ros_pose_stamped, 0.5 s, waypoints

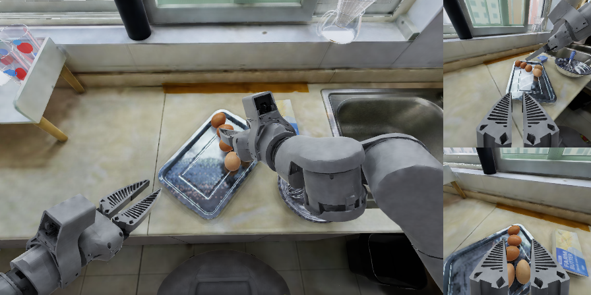R 623 -40 86, 66 26 -71, 36 -93 -1, 69. L 459 164 87, 69 -45 -57, -55 -84 0, 29. Base. Camera 322 4 560, 46 -1 -89, -2 -100 0
right_pose: {position: {x: 0.6230, y: -0.0397, z: 0.0863}, orientation: {x: -0.909, y: -0.166, z: -0.374, w: 0.075}}
right_gripper: {position: 0.0689}
left_pose: {position: {x: 0.4586, y: 0.1641, z: 0.0871}, orientation: {x: 0.849, y: -0.254, z: 0.444, w: 0.133}}
left_gripper: {position: 0.0289}
base: {forward: 0.0000, left: 0.0000, turn_left: 0.000}

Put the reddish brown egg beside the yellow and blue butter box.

right_pose: {position: {x: 0.6153, y: -0.0296, z: 0.0843}, orientation: {x: -0.909, y: -0.166, z: -0.374, w: 0.075}}
right_gripper: {position: 0.0688}
left_pose: {position: {x: 0.4594, y: 0.1649, z: 0.0879}, orientation: {x: 0.849, y: -0.255, z: 0.445, w: 0.132}}
left_gripper: {position: 0.0304}
base: {forward: 0.0000, left: 0.0000, turn_left: -0.001}
